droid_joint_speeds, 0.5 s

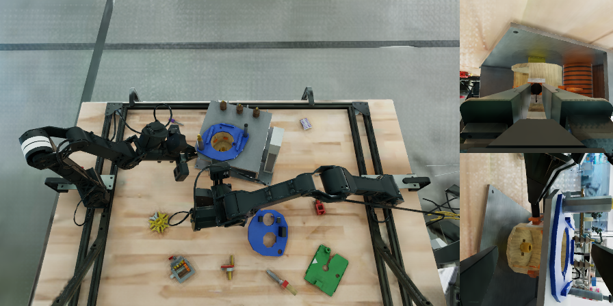R joints 11 144 118 -50 67 -10, 63 72 108, 88 27 -38, 39 1 92, 79. L joints 32 88 19 37 14 9, 148 138 65, 22 -84 -50, 97 26 -1, 12. Camera -310 19 1023, 43 1 -90, 0 -100 -1

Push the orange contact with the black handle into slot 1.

[0.00, 0.00, 0.00, 0.00, 0.00, 0.00, 0.01, -0.01, 0.03, 0.01, 0.01, 0.00, 0.00, 1.00]
